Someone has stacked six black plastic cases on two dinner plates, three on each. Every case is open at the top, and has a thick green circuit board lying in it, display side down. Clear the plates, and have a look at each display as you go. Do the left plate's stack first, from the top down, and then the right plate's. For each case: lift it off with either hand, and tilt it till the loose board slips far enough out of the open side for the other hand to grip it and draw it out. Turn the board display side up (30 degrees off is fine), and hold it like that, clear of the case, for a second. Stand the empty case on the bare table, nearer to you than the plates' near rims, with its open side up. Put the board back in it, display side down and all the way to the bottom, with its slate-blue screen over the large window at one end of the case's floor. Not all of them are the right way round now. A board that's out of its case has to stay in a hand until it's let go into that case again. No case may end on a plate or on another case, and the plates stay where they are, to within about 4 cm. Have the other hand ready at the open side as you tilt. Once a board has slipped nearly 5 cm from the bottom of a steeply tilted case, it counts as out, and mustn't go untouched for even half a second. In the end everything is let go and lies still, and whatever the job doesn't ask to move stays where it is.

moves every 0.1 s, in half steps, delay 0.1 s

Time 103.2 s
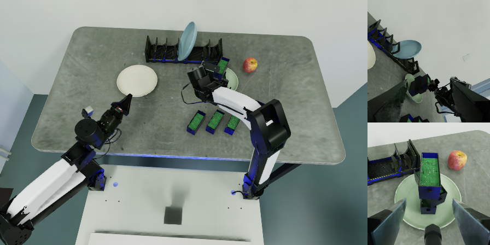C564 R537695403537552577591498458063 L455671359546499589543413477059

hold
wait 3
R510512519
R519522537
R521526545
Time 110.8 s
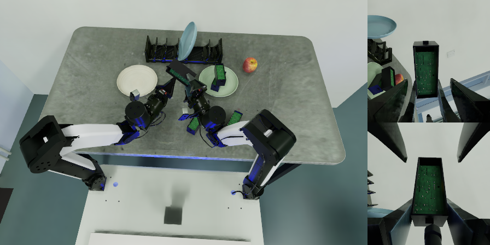C564 R504669380456472585526405482040 L493667374553490584524407474059

hold
hold
hold
hold
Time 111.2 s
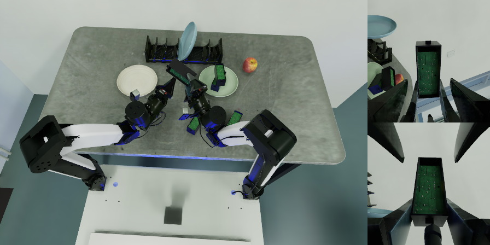C564 R504668380456471585527405481040 L494667374553490584524406474059

hold
L505500507
L510500512
L511500514
L505502507
R498500500510508480490 L505500507
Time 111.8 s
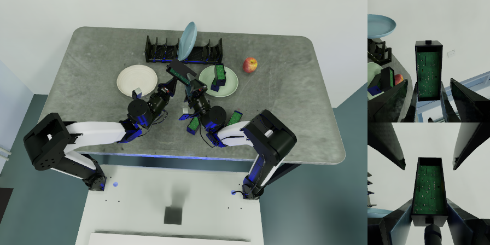C564 R504668380456471585527405481040 L495667375553490584524406474059

R500500500521516459490 L508500511
R500500502528520446490 L510500512
R500500502530522443490 L508502513
R500500502541528423490 L505500507
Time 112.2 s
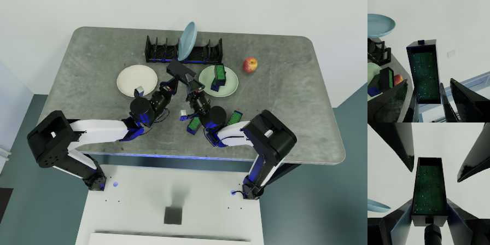C564 R504668379456471585503405469040 L497667377553490584524406474059

R500502502549536403490
R500502502536526430490
R498504502516514466490
R498504502504504489490
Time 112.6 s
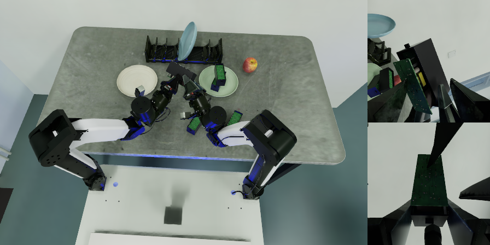C564 R504668379457470585459423451040 L497667378553490584524406474059

R501506504
R499506504478486537490
R498506502459472575490
R496506501446462602490
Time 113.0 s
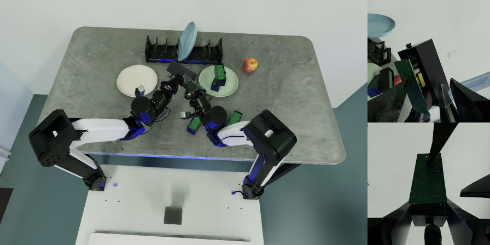C564 R505668380457470585469416455040 L497667378553490584524406474059

R494504499443458610490
R494504499461470572490
R494502499482484534490
R498502502494496509490
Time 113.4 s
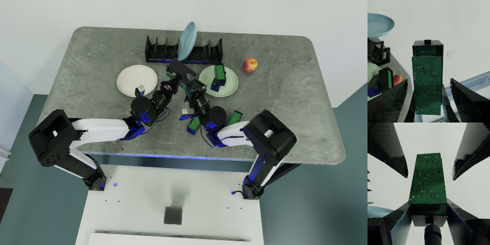C564 R504668379457471585524405479040 L498667378553489584523406473059

hold
hold
hold
hold
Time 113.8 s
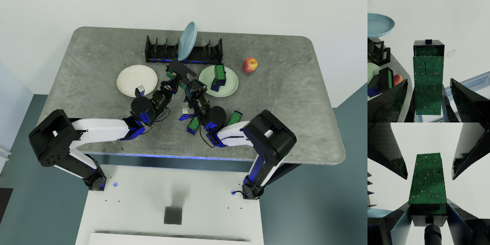C564 R504668379456471585526405481040 L498667378553490584523406473059

hold
hold
hold
L498500500498500500460
L498500500498500500460
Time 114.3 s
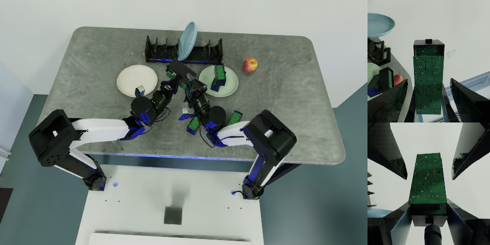C564 R504668380456471585527405482040 L497667378553490584524406474052

L500500500500500500460
L500500500500500500466
L500500500500500500466
L500500500500500500466
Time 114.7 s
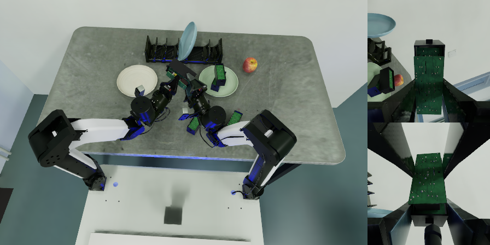C564 R504668380456471585527405482040 L497667378553490584524406474035

L494500489
L488500478
L476502460
L470500449
L473474454507504493490
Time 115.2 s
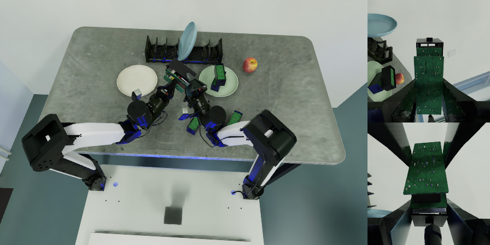C564 R504668380456471585527406481040 L494668373554491584524406475035

L477448464514504485490
R475516495489496506490 L480428469518506478490
R447528488478492512490 L482424471518508478490
R430540485468488516490 L482422471520510478490
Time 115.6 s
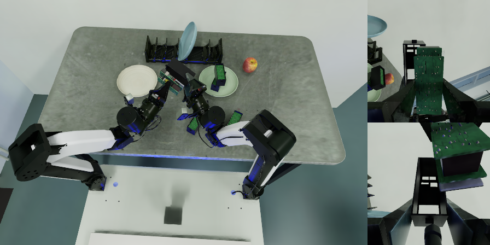C564 R501668379456471585530406484040 L490659366554481582515406468035

R432548486464490517490 L482424471520510478490
R435548488464492517490 L480426469520510478490
R437548487464494517490 L476428468523510479490
R437550487463494519490 L473428466523510479490
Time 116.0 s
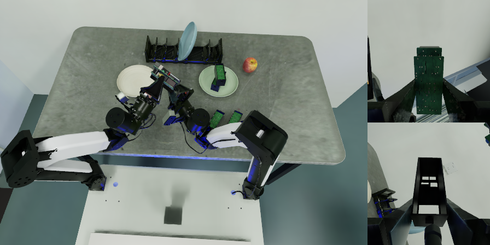C564 R488674375452483586542409505040 L486646362554464576500410457035

R437550487463494519490 L473430464523510479490
R436552486463496517490 L470432461523508479490
R436552486463496517490 L470434459523508479490
R436554486461498518490 L468436459523508481490
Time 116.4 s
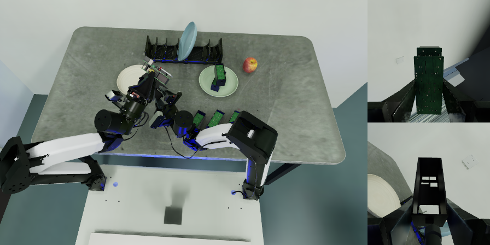C564 R475681372450496587552419526040 L481634356551448568487416447035

R436556486459500518490 L468438457523510483490
R438558485459502518490 L465440456525508483490
R440558485459502518490 L465442454525508483490
R442562484459504518490 L463444452525508483490
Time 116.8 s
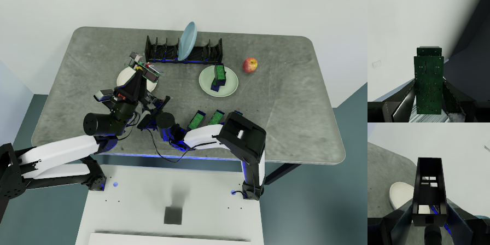C564 R463688370450510586562435544040 L474623349547434558475426437035

R444562484459506518490 L460446450525506483490
R446564486457508518490 L458450449525506483490
R451564487457510518490 L458452449526506485490
R455566486458514516490 L457456447526506485490
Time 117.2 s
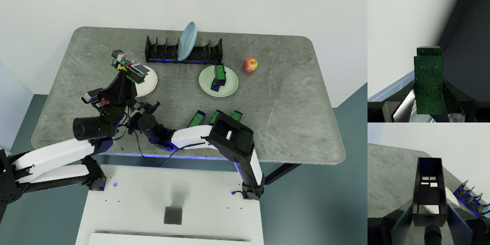C564 R452697367450525583571457556040 L466613341540421547465440428035

R459568485460516516490 L459458445524506487490
R465570486460518514490 L457462443526504487490
R468570490460520514490 L457464443526504487490
R474570491462522513490 L457468443526502487490
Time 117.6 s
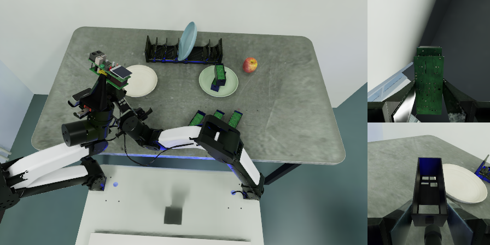C564 R443707365454540580580480556040 L458605332532412534458455422035

R482568491468522512490 L459472447524502487490
R493554493477518506490 L473480462517502493490
R497548496488510502490 L490490479510502498490
R500544498494506499490 L500498492
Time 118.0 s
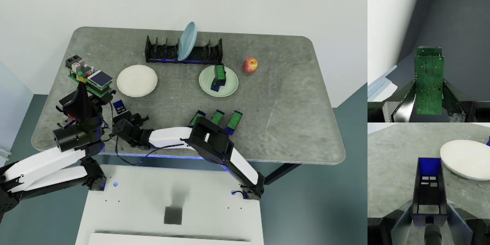C564 R440716364459550576587497549040 L451600324525406522454468417035

R498544498 L503500495
R498534498 L503500495
R498526500 L506500497
R498524500 L506500497
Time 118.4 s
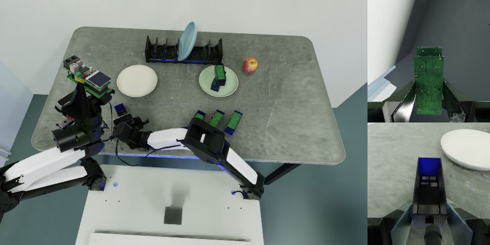C564 R439722364460552576588499547040 L450600324525405521454469417035

R498526500500502498490 L504500497
R500520500
R502518500
R502520500
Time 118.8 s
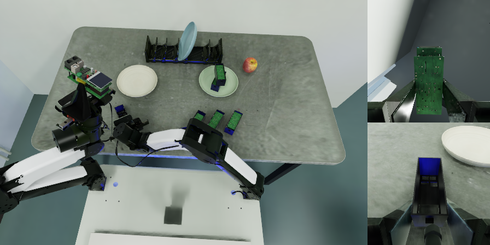C564 R439724364460552576588500547040 L451600323526406521454469417035

R502522500
R504524499
R504518499
R504516499
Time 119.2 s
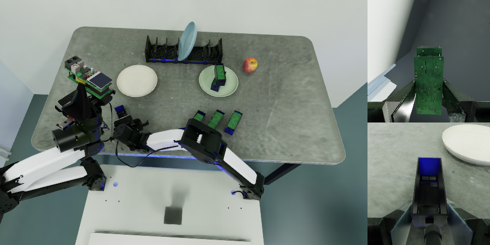C564 R439725364460552576588500547040 L451600323526406521454469417035

R506516499
R506516499
R506516499
R506516499
R504512499
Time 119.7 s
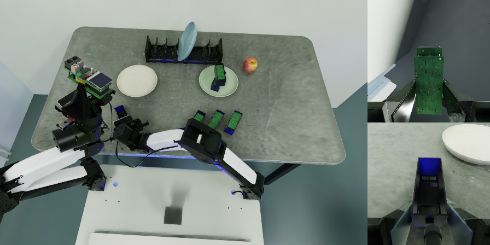C564 R439726364460552576589500547040 L451600323526406521454469417035

R504508499
hold
hold
hold
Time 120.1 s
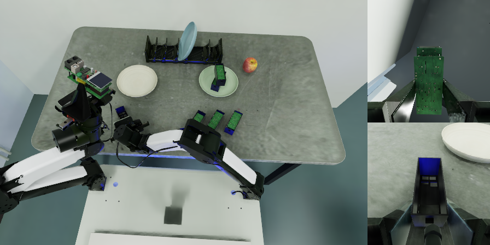C564 R439727364461552576589499546040 L451600323526406521454469417035

R500502500500500498525 L497524517492494514490
R500502500500500500525 L494550534484488525490
R500502500500500500521 L499568547478486535490
L505572550476488537490
